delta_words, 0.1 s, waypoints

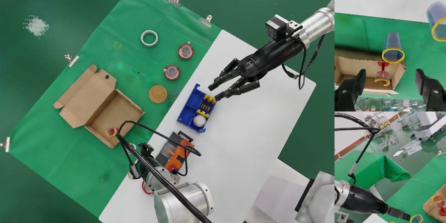R 153 503 138, -79 36 -49, -29 48 83, 36. L -131 738 -68, -45 87 23, -45 1 -90, 71. Camera 886, 0 99 15, 100 0 0

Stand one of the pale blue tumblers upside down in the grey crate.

R left 1 up 1 away 1 tipaway 0 open 1 L left 18 down 30 tipnear 1 cw 5 open 2
